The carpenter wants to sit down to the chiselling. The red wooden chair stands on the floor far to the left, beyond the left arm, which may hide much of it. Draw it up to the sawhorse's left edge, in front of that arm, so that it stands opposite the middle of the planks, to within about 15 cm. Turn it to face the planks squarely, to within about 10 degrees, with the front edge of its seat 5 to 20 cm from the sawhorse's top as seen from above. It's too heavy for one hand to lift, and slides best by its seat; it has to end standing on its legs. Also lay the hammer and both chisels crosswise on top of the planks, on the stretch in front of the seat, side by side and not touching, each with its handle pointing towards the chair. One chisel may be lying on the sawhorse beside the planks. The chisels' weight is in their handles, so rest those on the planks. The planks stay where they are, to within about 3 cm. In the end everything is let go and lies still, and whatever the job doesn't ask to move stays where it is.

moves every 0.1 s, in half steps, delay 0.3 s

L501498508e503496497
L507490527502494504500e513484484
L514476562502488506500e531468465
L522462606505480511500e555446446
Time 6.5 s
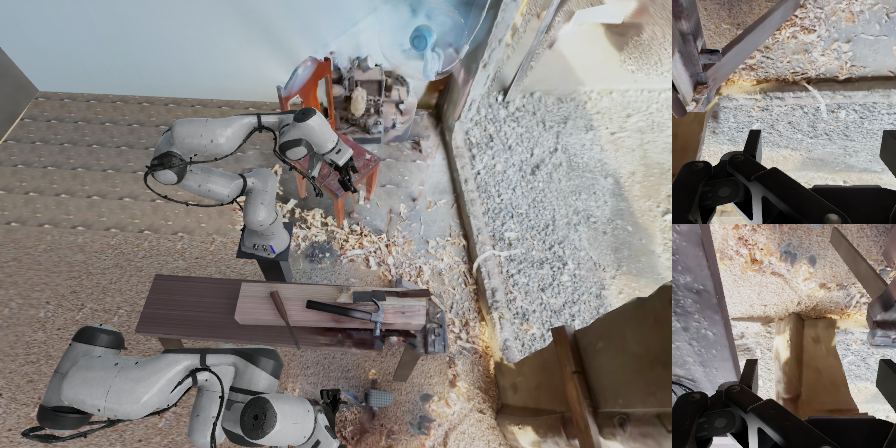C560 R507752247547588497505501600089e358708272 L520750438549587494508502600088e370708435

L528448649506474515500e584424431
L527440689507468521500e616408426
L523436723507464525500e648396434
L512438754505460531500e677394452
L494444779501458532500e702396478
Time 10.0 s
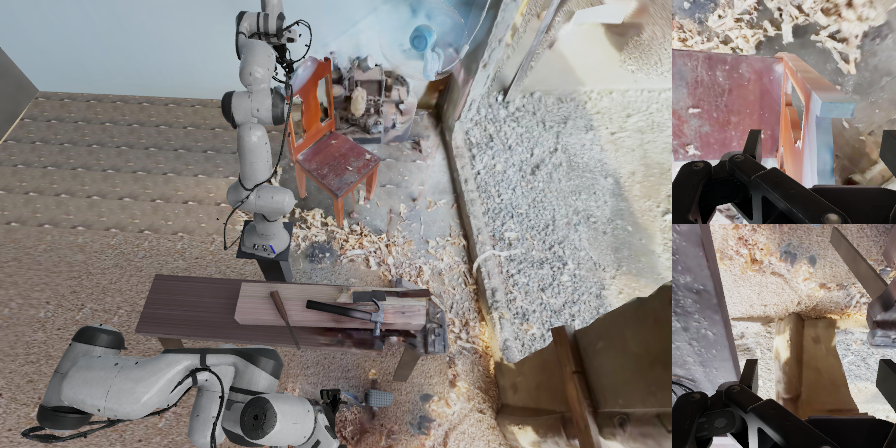C560 R507752247547588497505501600089e358708272 L439751592499600500426499567088e434693473

L504496498
L504496498
L506494498
L506494498
L504496500
L503496501
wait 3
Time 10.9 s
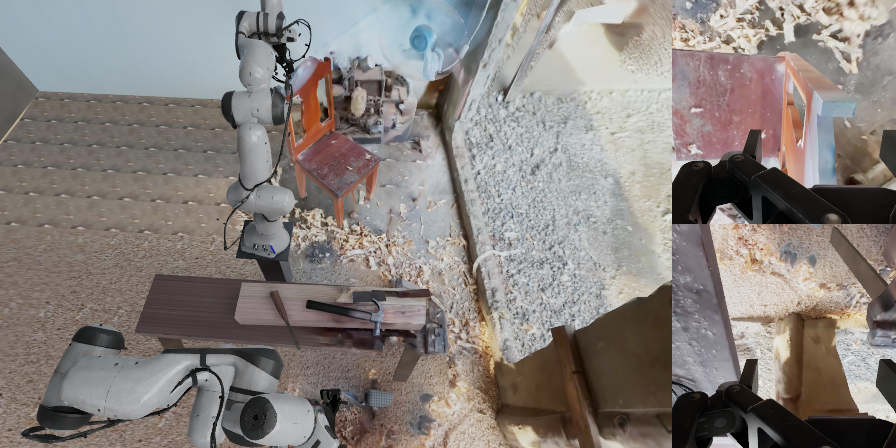C560 R507752247547588497505501600089e358708272 L439750592499600500426500568088e434693473

L504498498
hold
hold
hold
L497512528500502500492
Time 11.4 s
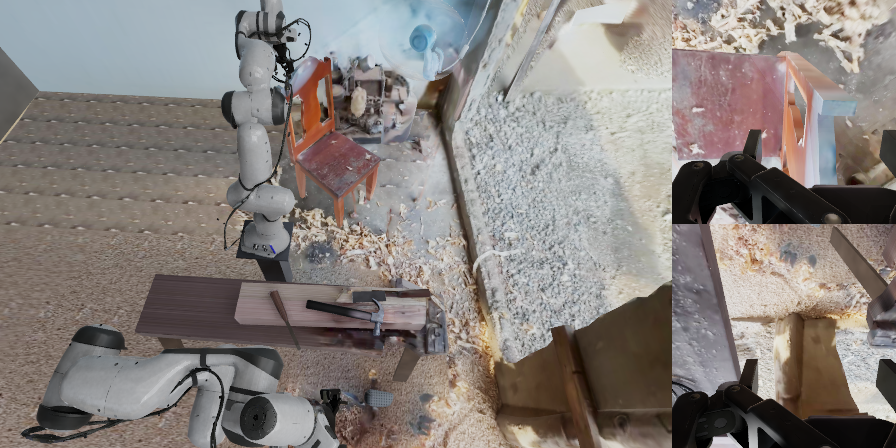C560 R507752247547588497505501600089e358708272 L440750592500600500427500568088e434694474

L493524553500504500492
L492526556500504500495
L499550557500504500493
L508566553500502500493
L510552539500502500495
L512554534
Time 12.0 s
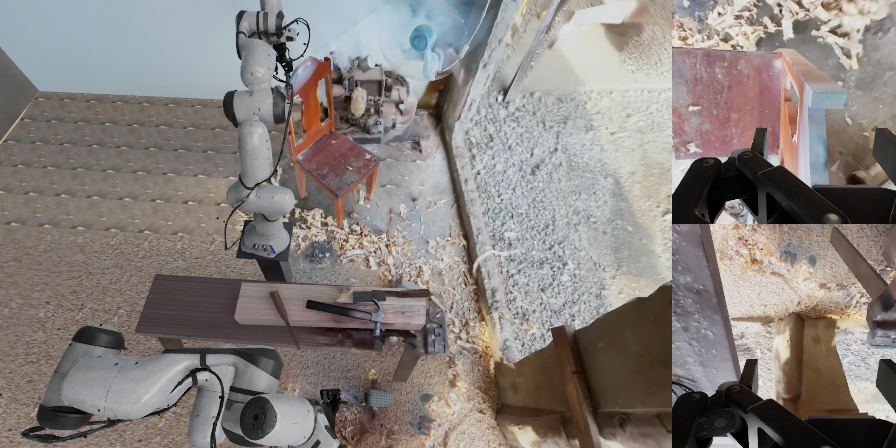C560 R507752247547588497505501600089e358708272 L439753597500600500428500569079e434697478

L512552528
L510540522
L510540518
L510538513
L511538510
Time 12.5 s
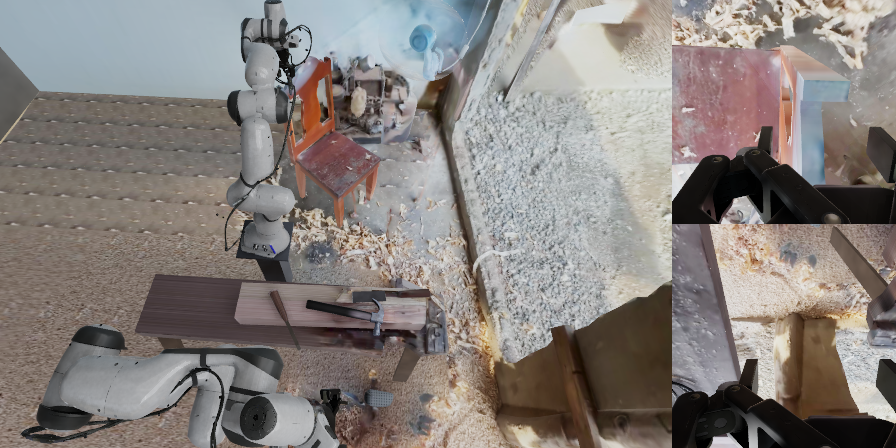C560 R507752247547588497505501600089e358708272 L440764602500600497428502570073e435702484

L509528505
L508526503
L507522501
L507522501
L507524501
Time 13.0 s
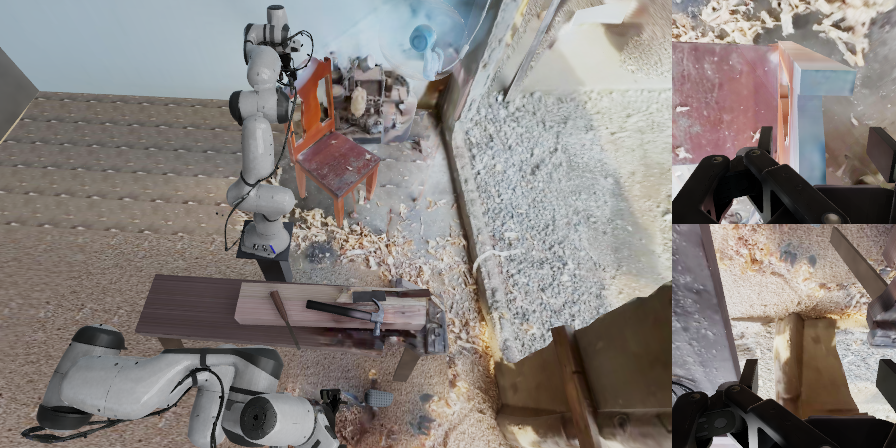C560 R507752247547588497505501600089e358708272 L441770605500600498429502570073e435704487

L509524500
L509526500
L508520499
L506514498505498502460
L506508498505498502460
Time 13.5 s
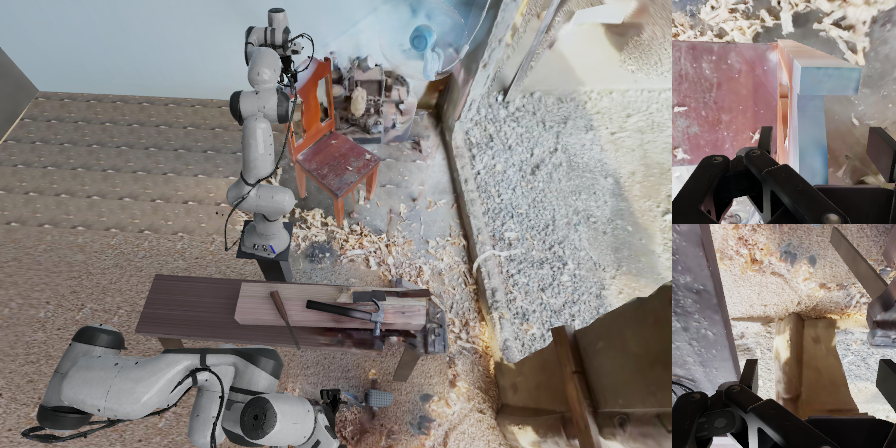C560 R507752247547588497505501600089e358708272 L442773606500600498429502570073e435704487

L505504496505498502460
L504504494504498500460
L506502493503498501460
L506502493503498501460
L500502496505498502467
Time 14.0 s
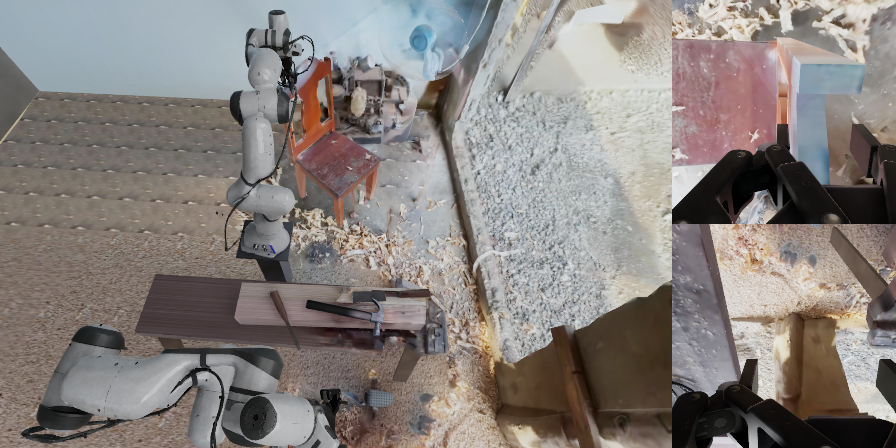C560 R507752247547588497505501600089e358708272 L442775606501600498429502570046e436705488

L496504500506498504473
L496504500506498504473
L496504500506498504473
L496504500506498504490
L496504500506498504490
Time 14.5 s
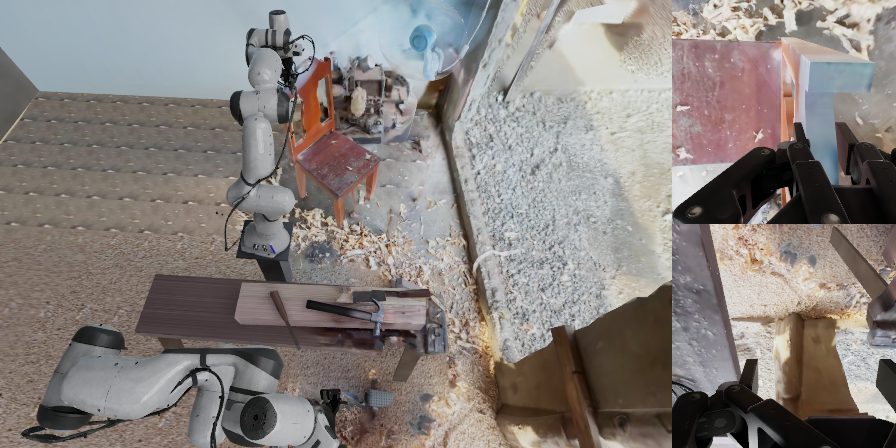C560 R507752247547588497505501600089e358708272 L443775605501600497429503571026e436704487

L496504500506498504490
L496504500504498505490
L496504500
L496504500
L496504500
L496504500
L496504500
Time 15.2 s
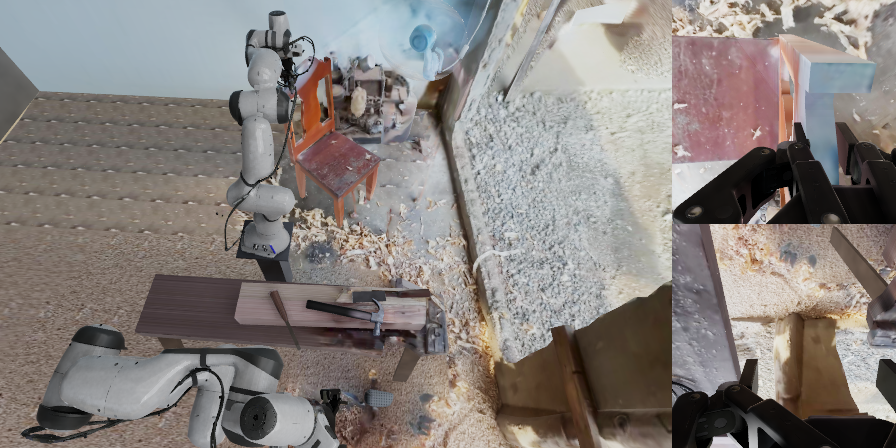C560 R507752247547588497505501600089e358708272 L443775605502600499429502571026e436703486

L496504500
L496504500
L496504500
L496504500
L496504500
L496504500
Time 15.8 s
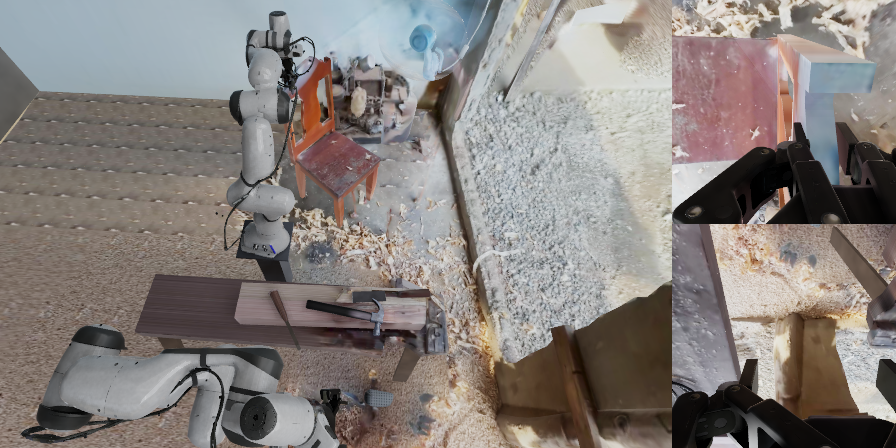C560 R507752247547588497505501600089e358708272 L443775605501600500429501571027e436703486

L496504500
L511478495499498498490
L525452493499498494490
L547436493499498492490
L568422490499496492490
L585412489498496494490
L595404487497496499490
L596404491
L594404496502502499490
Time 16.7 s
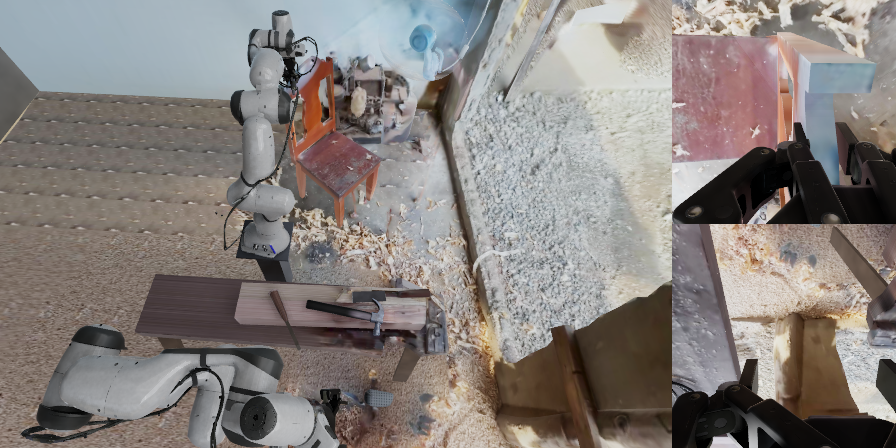C560 R507752247547588497505501600089e358708272 L446774605500600500429500570027e437703486

L577414491501502497490
L559422485502500495490
L543430473501494493490
L535434459500490491490
L534434437500484491490
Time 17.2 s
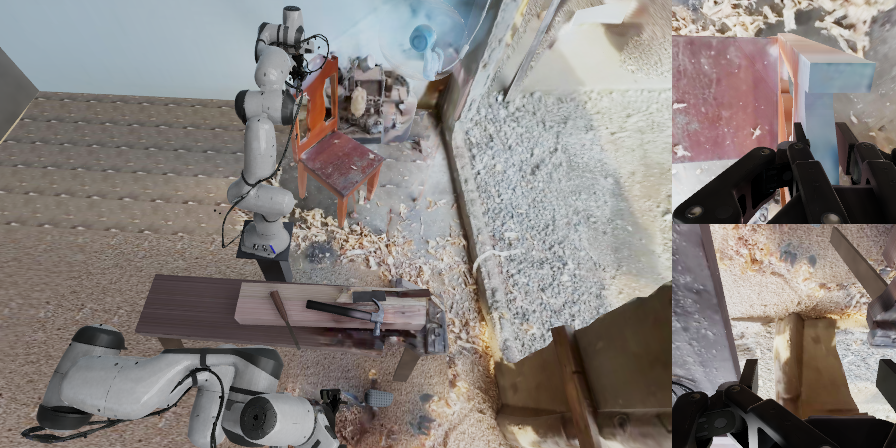C560 R507752247547588497505501600089e358708272 L455769604496600499427498568026e440703485

L535432420503482492490
L537432399505478491490
L540432387505474491490
L544432376506472493490
L547432373508472492490
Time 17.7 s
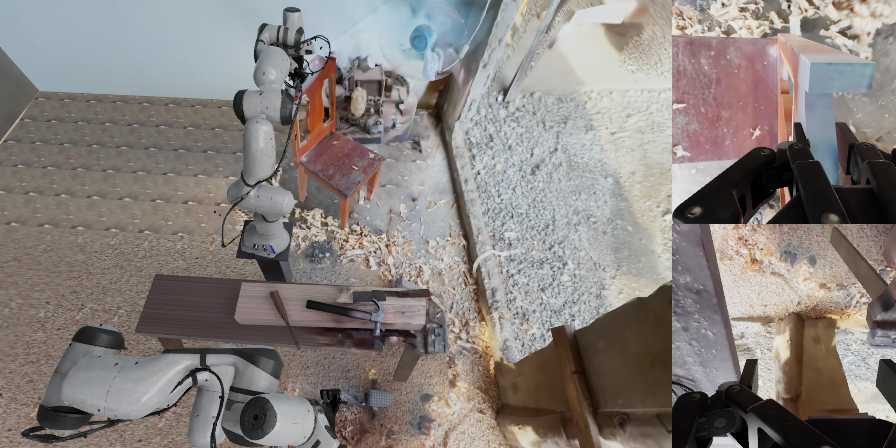C560 R507752247547588497505501600089e358708272 L454769598496600497422499563026e440700481

L550432374508472492490
L552434377508472492490
L555434380508472492490
L557434384508472494490
L563434388510472493490
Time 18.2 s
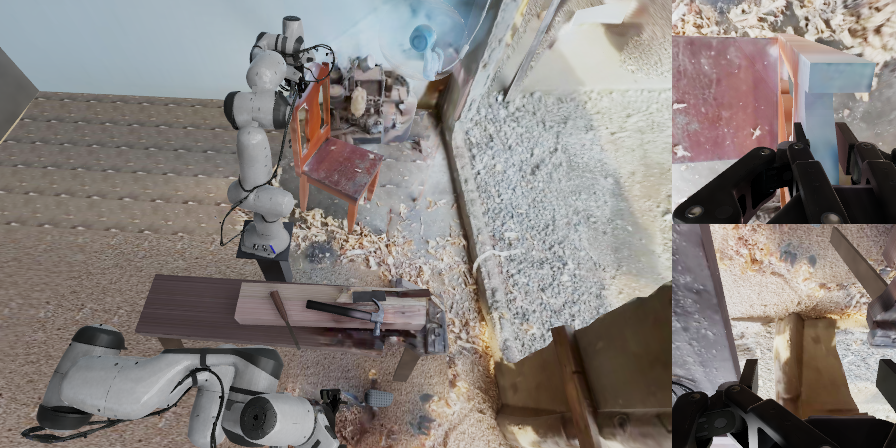C560 R507752247547588497505501600089e358708272 L456769580496600496412499548026e437690465

L566434391510472493490
L570432395510472493490
L573432401511472495490
L577432406511472495490
L578432409511472495490
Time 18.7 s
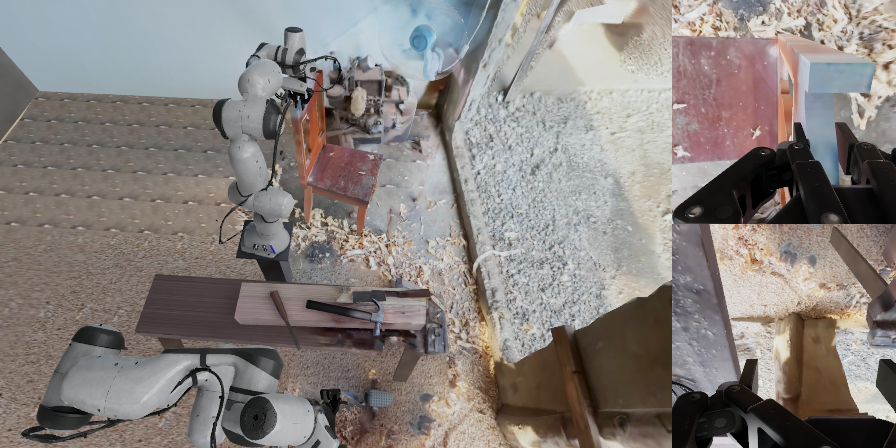C560 R507752247547588497505501600089e358708272 L460769560497600495405499530026e434684448

L570438415512472493490
L559444420514474492490
L548448429513476490490
L540450437514480487490
L537450449514484487490
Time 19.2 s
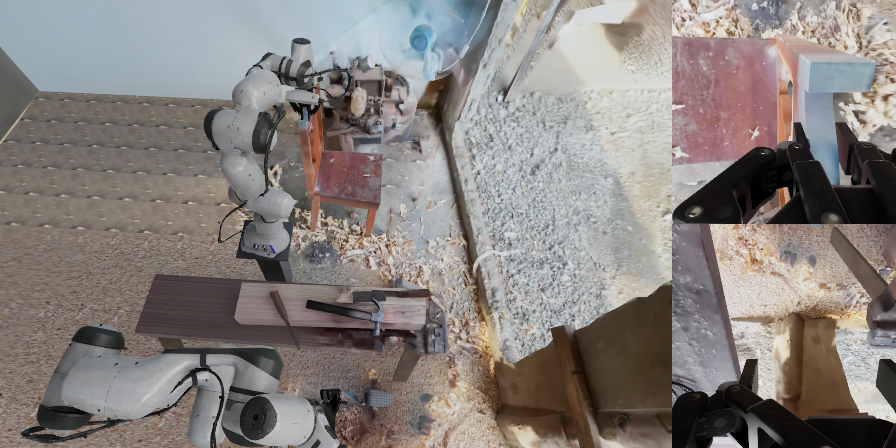C560 R507752247547588497505501600089e358708272 L468769541497600495401497514027e430682433

L535450461514486487490
L530448474514490487490
L524446485514492487490
L517450493513494486490
L510452498512494488490
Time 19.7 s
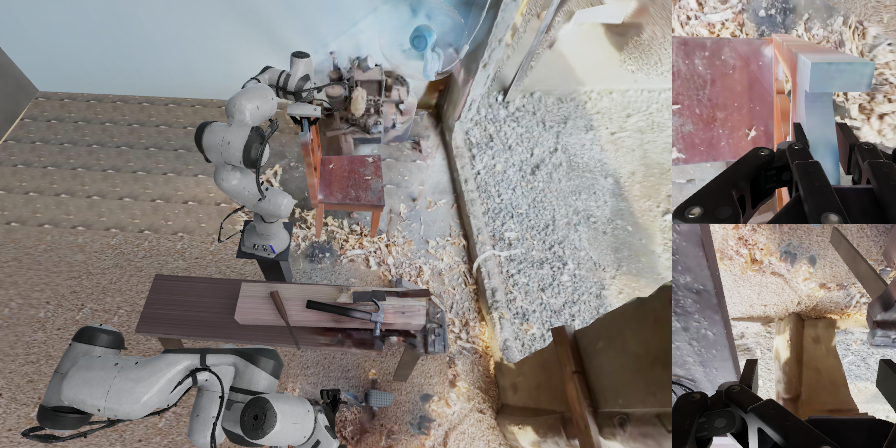C560 R507752247547588497505501600089e358708272 L468772528498600497400498504027e426682421

L501458502509494492490
L496460506508496494490
L491462510507496495490
L488464514505496496490
L487466514504496498490
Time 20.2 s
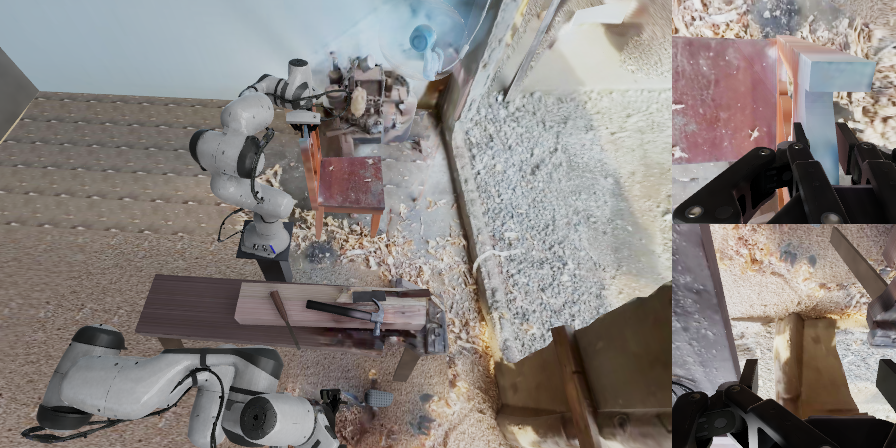C560 R507752247547588497505501600089e358708272 L468774522500600499400500503027e423684414

L484470513
L481474511
L478476510503496501490
L478476510
L480476513
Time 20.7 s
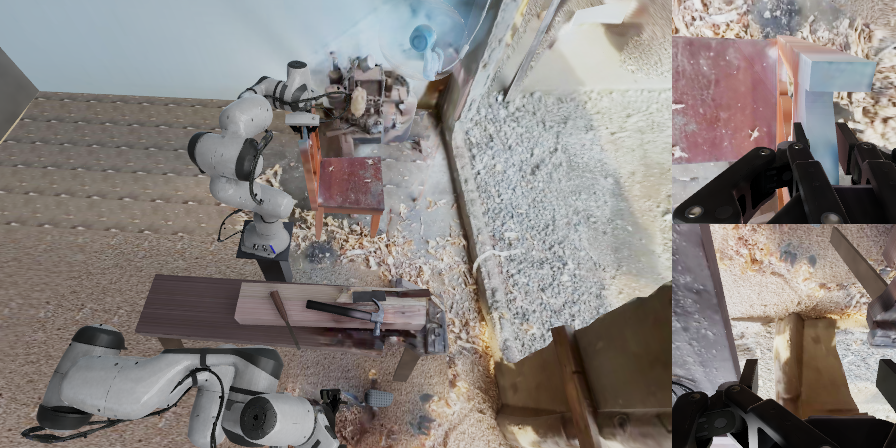C560 R507752247547588497505501600089e358708272 L467775521500600499400500503027e422684412

L482476514
L483474516
L483474516
L484474518
L484474518
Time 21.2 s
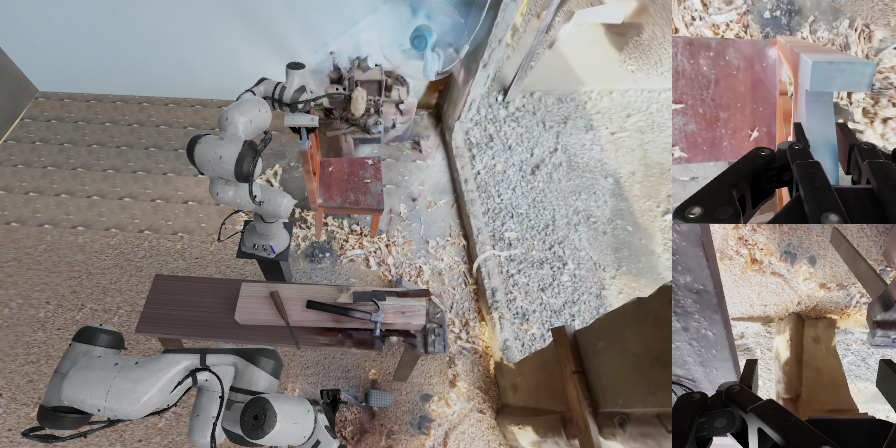C560 R507752247547588497505501600089e358708272 L466775520501600500400501503027e422685410

L484474518
L484474518
L473486492496498506490
L460502467493500509490
L448516444488500512490
L432520423487502514490
L415526399483504516490
L410528388481504517490
L406528377485506515490
L406526373488508512490
L413524381489508509490
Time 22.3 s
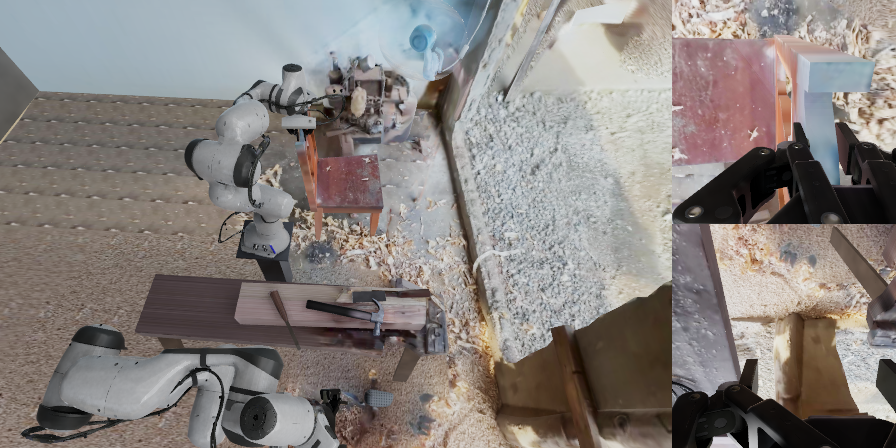C560 R507752247547588497505501600089e358708272 L463775517500600501400500501027e420686406

L419522389488510507490
L432522409486512508490
L445522428485516511490
L452522445483524512490
L456522458482530514490
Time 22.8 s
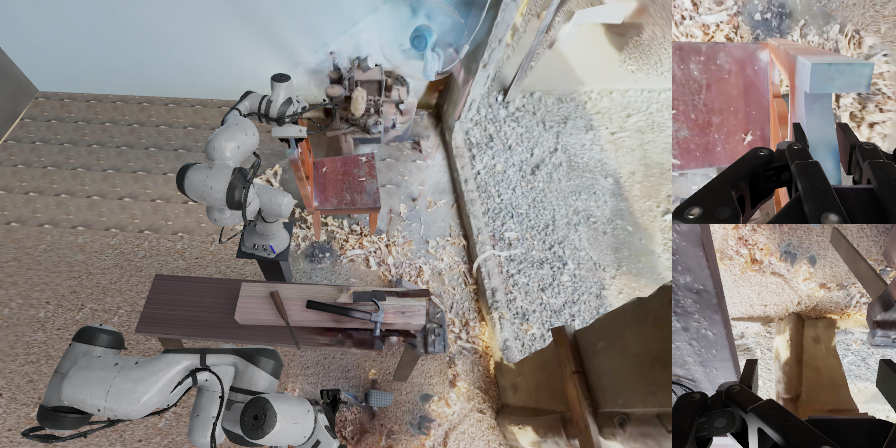C560 R507752247547588497505501600089e358708272 L454775507501600504400501499028e416693391

L458520468482538514490
L458520474482544514490
L460518483482550514490
L463516490482556514490
L466516497482560514490
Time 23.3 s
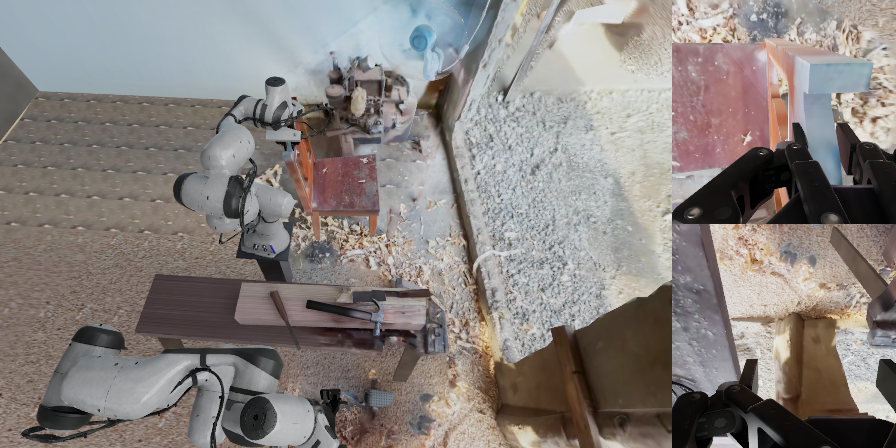C560 R507752247547588497505501600089e358708272 L451776505501600506400501507029e413696387

L468520503482560514490
L470522506482560514490
L469526509485560515490
L470526511485560515490
L469530514485560515490
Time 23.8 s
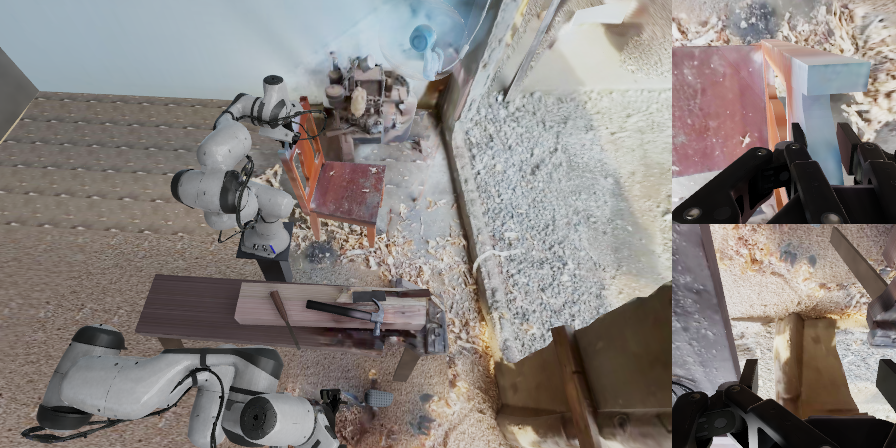C560 R507752247547588497505501600089e358708272 L449776508501600506405499532030e411695390

L465530515484568518490e505470561
L459530522482576519490e506466569
L462528523482572519490
L468528521484566518490
L471524519485570520490e513470564
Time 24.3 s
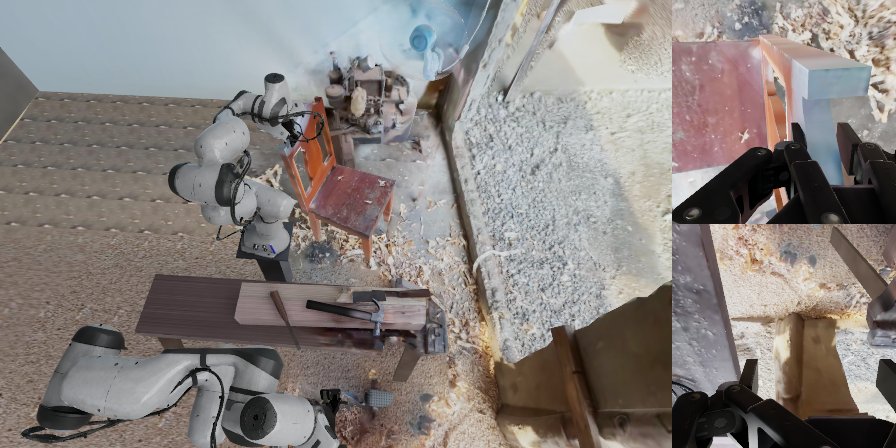C560 R507752247547588497505501600089e358708272 L450776513502600508416498554031e409693395

L467524525483578521490e515468570
L465518530483572521490
L469516529485566520490
L473518527486562519490
L474522526488560518490
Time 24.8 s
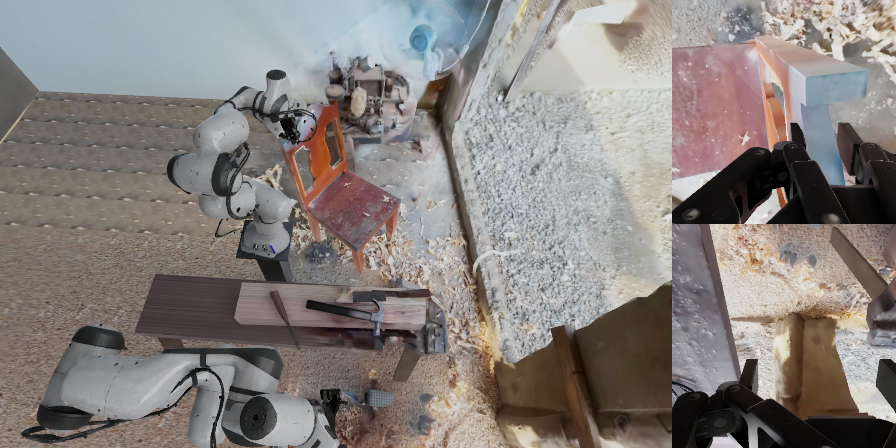C560 R507752247547588497505501600089e358708272 L452776518503600508437496577032e407690401

L475522528490558517490
L474526531489556516490
L478526534491556515490
L478520536491556515490e524480555
L485518535493562518490
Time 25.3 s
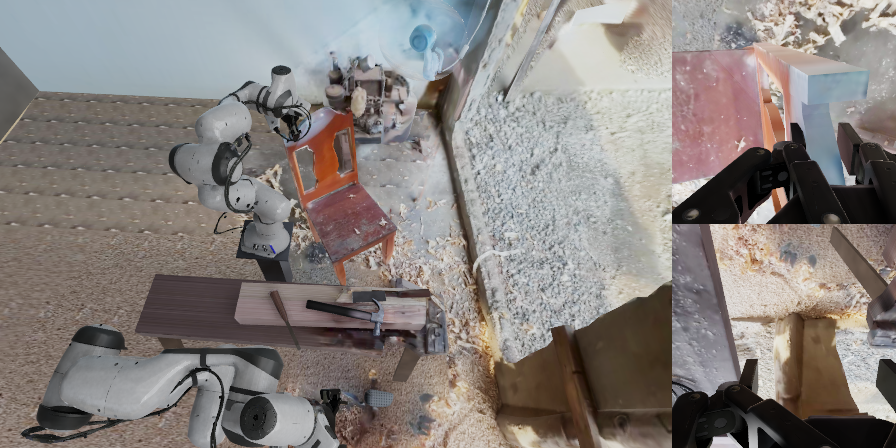C560 R507752247547588497505501600089e358708272 L455776522502600507465494594032e407688408

L491512530496556521490
L499508522497560523490e528482540
L501506523498560525490e532482538
L497508519500546524490
L492512512502536525490
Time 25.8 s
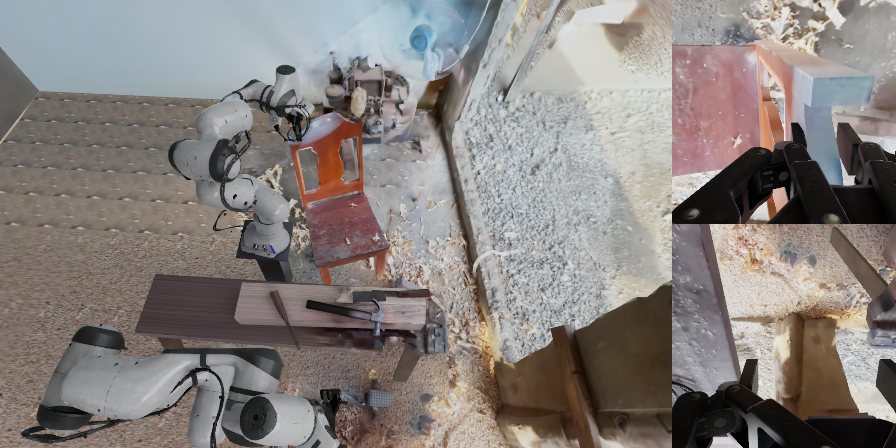C560 R507752247547588497505501600089e358708272 L461776522503600507484494599031e406687412

L492512506502532525490e527490512
L491506500502528525490e528490505
L498506486496520517490
L499504478491512510490
L500500476489508505490
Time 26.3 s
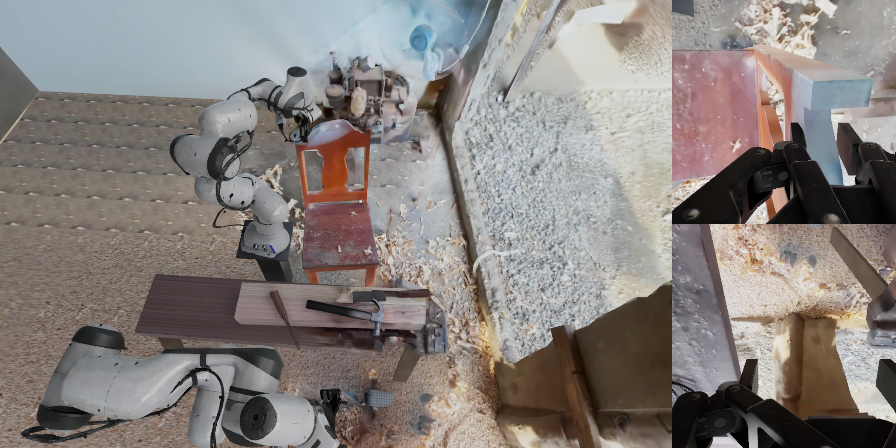C560 R507752247547588497505501600089e358708272 L468776520500600509502491600031e406687414

L493498479488504503490
L495496478487502501490
L495496483487502501490
L495494485489500500490
L497494488491502500490
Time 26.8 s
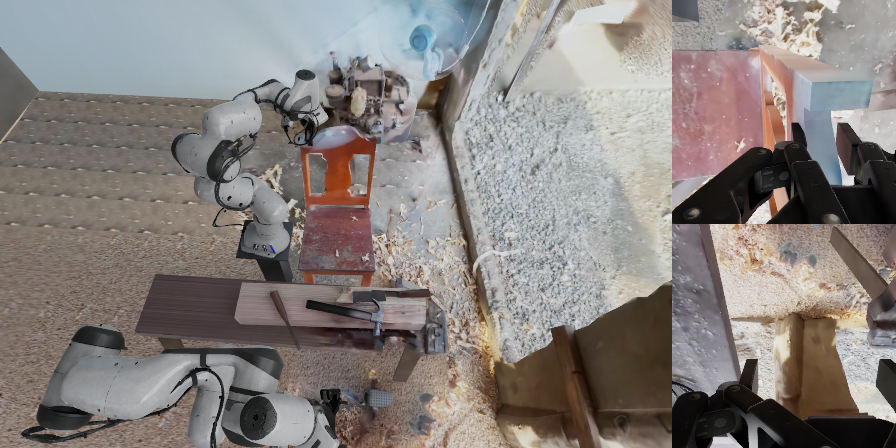C560 R507752247547588497505501600089e358708272 L473776515498600507508493599030e407687414

L502494488493502499490
L508494488493502499490
L512494488493502499490
L517494488492502497490
L517494488492502497490
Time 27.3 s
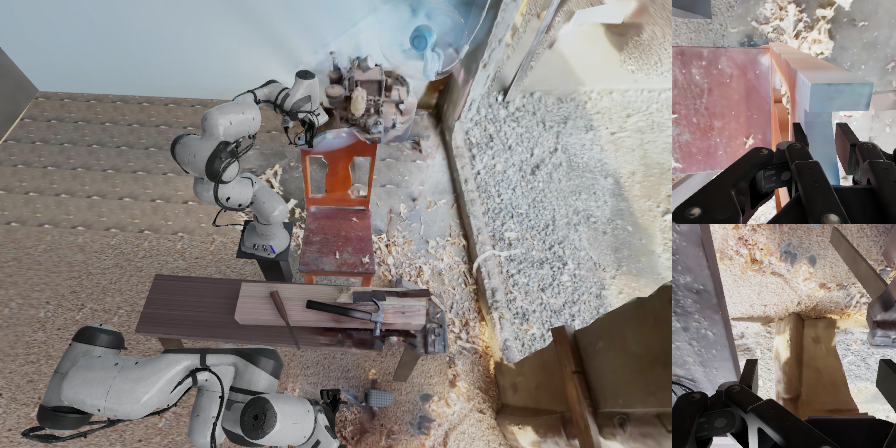C560 R507752247547588497505501600089e358708272 L474776512499600503507497600028e406687413

L517498488492502497490
L517498488492502497490
L517500488492502497490
L500500500500500500490
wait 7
L500500500500500500534
L500500500500500500534
L500500500500500500534
L499498498498500501527
L501494497498502501518
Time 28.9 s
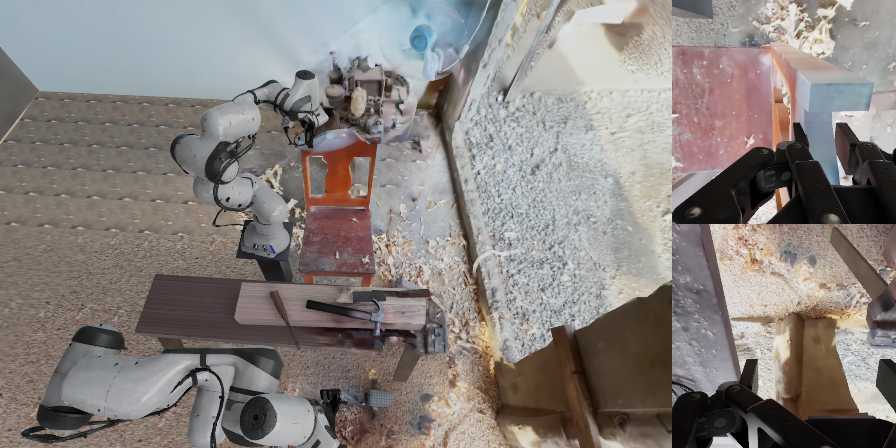C560 R507752247547588497505501600089e358708272 L474776512499600503507497600031e406687413

L503492497498502501510
L505492496
L505492496
L503492497
L503492497
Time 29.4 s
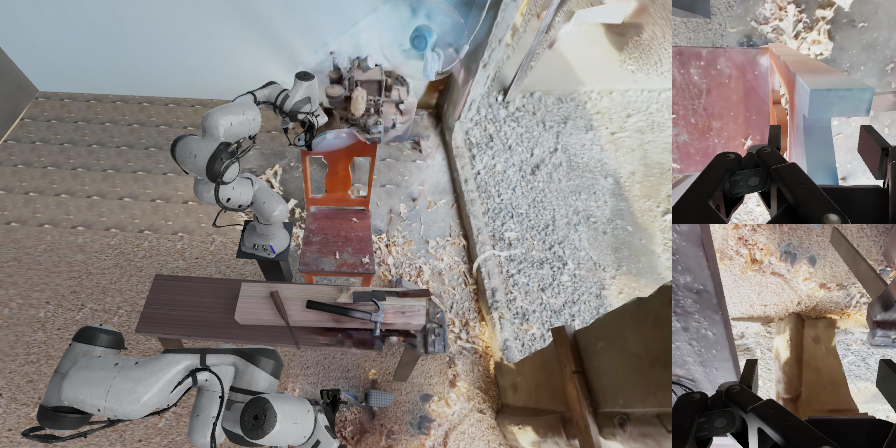C560 R507752247547588497505501600089e359707272 L473777512499600504507496600062e406687412

L503492497
L503492497
L503492497
L503492497
R507514525502502504493 L497466497497500499506
R511528552501502508493 L491438500497500499506
R514534568502504510494 L488424498
R519542583503504512493 L487412499497502499505
R523544588505504511492 L486408497497502499506
R522542582505504511494 L486416497
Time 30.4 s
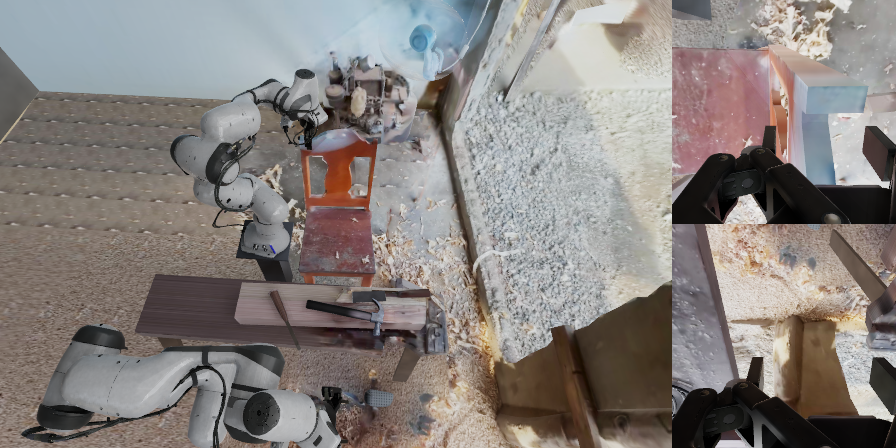C560 R507754250545589496506501600082e359707272 L473773512498600504507496600068e406687412

R523542584505506511493 L489418494497502499506
R524542586505506511492 L491420489496502500506
R524538581504506509494 L493426488
R526536585505506511493 L501434471
R527536588507506510493 L509442455495504498500
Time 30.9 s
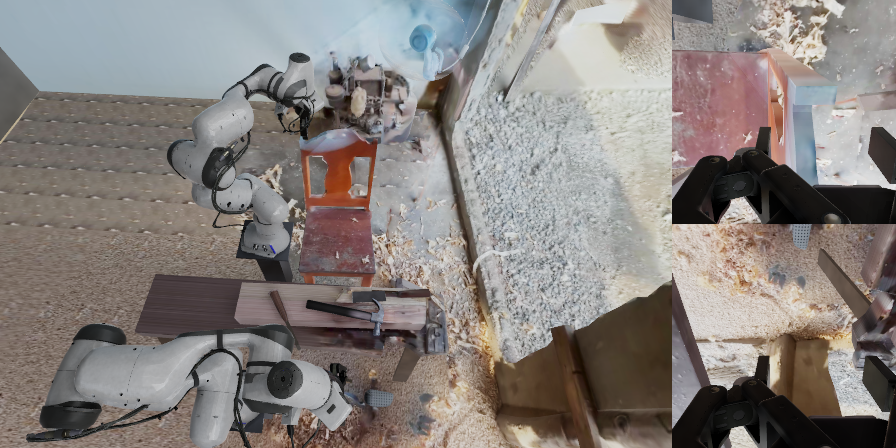C560 R510762264538592496507501600070e365701271 L469758512498600505506495600077e404689409

R528530584507506510494 L512454447495504498500
R529534588505506511492 L517458434497502497509
R530536589506506513492 L519462424497500497509
R528536586505506511494 L521466423497498497506
R529540588506506513500 L517476443
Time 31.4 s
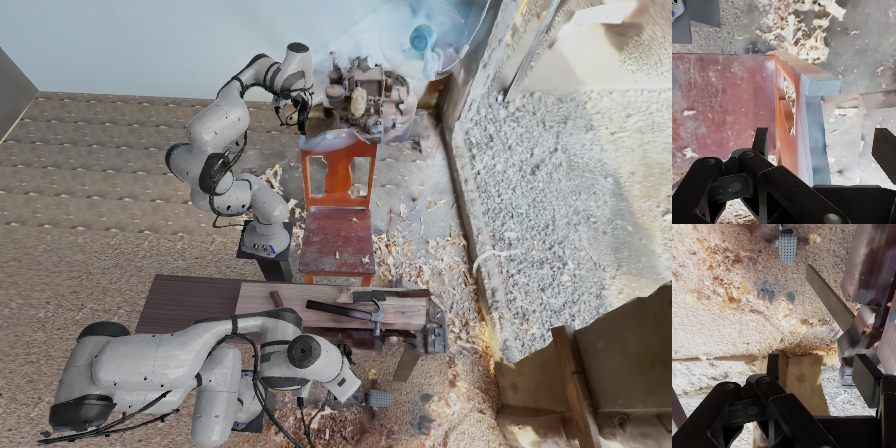C560 R512770278532595497509501600059e373695271 L469747506497600505508495600081e402691406

R529542588506506513500 L511486465496498495500
R528540584505506511500 L507496482496496495500
R528544586506506513500 L508502488494496496500
R527546588506506513500 L509504490494496496500
R526544585507506512500 L509506490494496496500
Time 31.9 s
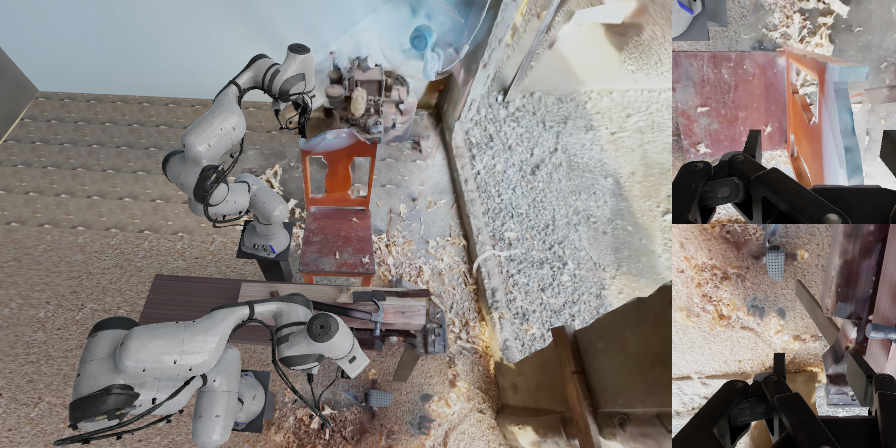C560 R516778292525597497511501599052e385689272 L471741497498600506509494599088e399694401

R527548587506508513500 L509506490494498496500
R527550588506508513500 L509506490495498498500
R525548583506508513500 L509506490495498498500
R528550584506506513500 L509506490495498498500
R529550583503506512500 L509506490495498498500
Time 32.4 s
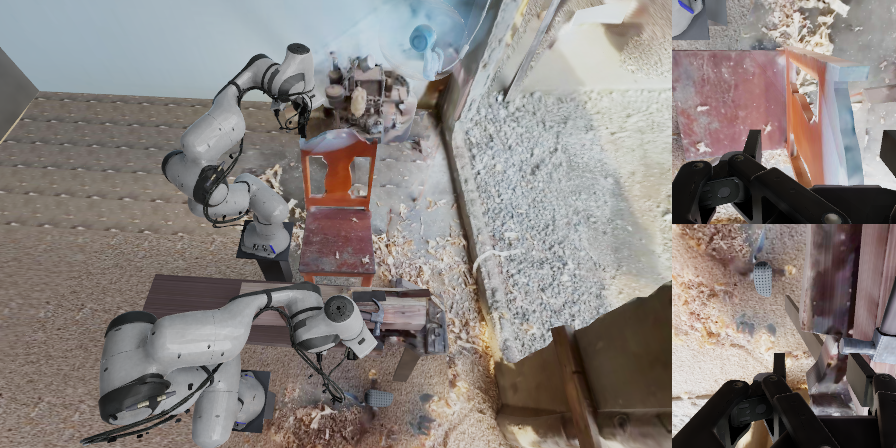C560 R519787305518598497513500599052e399684274 L471741497498600506509494599088e399694400

R531548576503506512500 L509506490495498498500
R533550575500506511500 L508504492495498498500
R534550573500508511500 L507504495
R532546569500508511500 L504502498
R528534553501506508500
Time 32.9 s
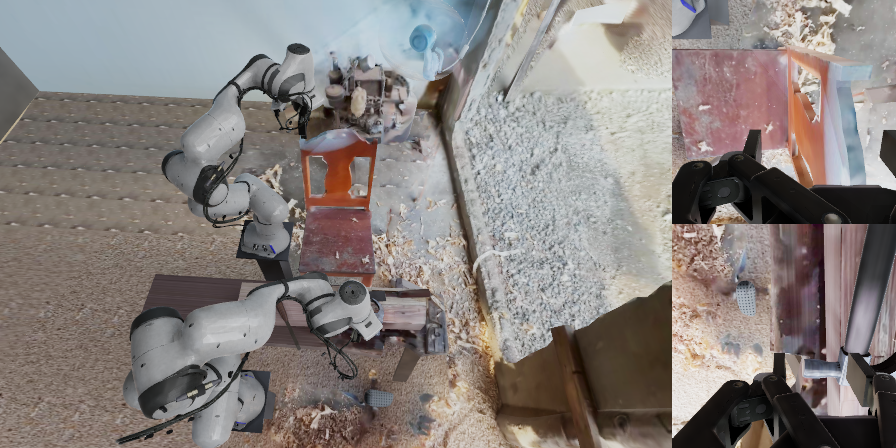C560 R521797319510600499515499599052e415682276 L471741496498600505508495600088e399694400

R526528545502506506500
R524522540502504506500
R520518537500504504500
R519516533
R515514529499504503500
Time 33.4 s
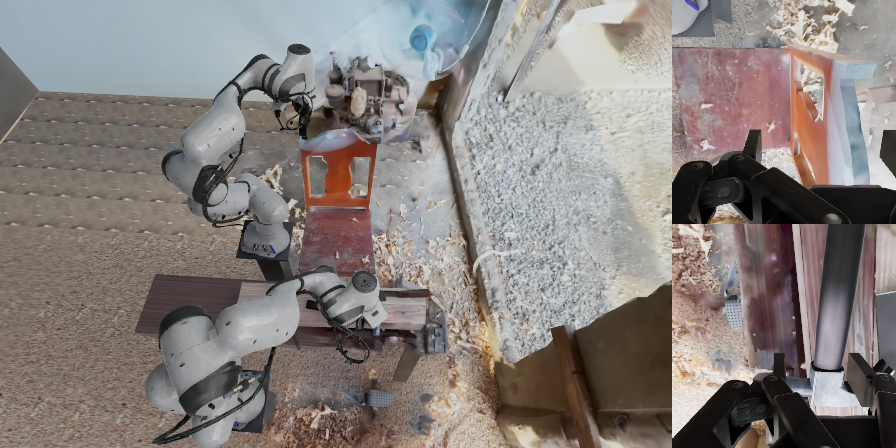C560 R524804330504600500518499598052e430683277 L472742495498600504508496600088e399694401

R513512525
R512510523499504503500
R511508521
R510508522
R508506518499504503500
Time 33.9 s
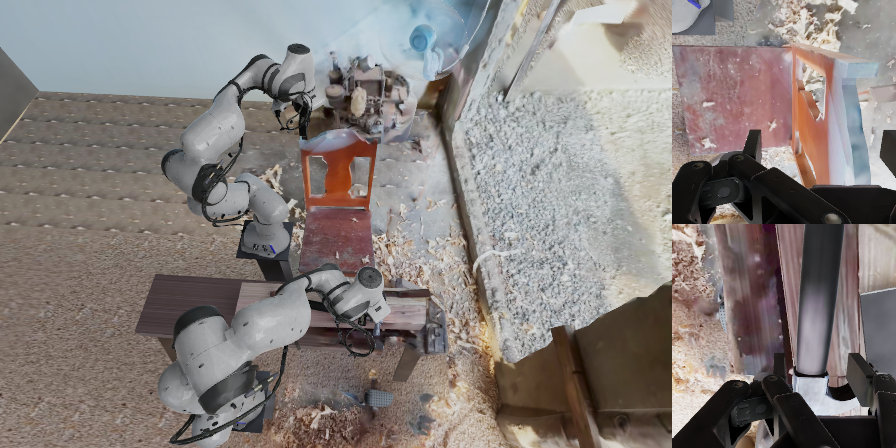C560 R525808334501600500518499598052e437685277 L472742495499600503508497600088e399694402

R506502515
R505500511
R503498507
R502496506
R502496506
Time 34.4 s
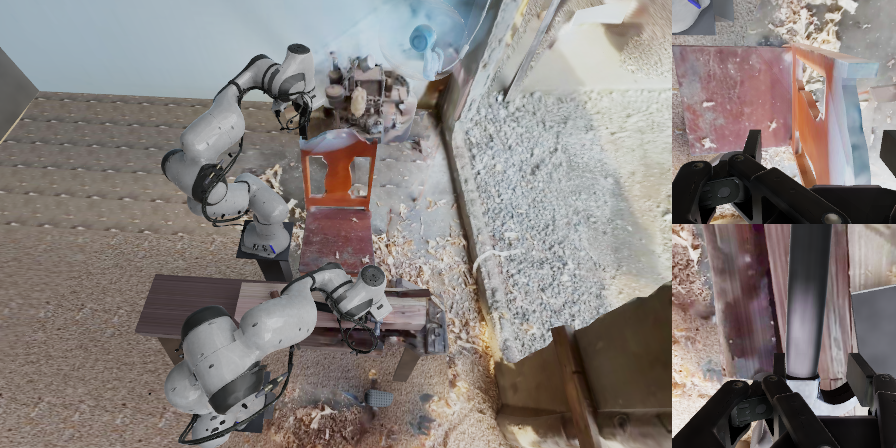C560 R526810337500600501519499598052e441686277 L472742495499600503508497600088e399694402

R502494506
R502496504
R502496504
R502496504
R502496504
R502496504
R500496504
R499498503
hold
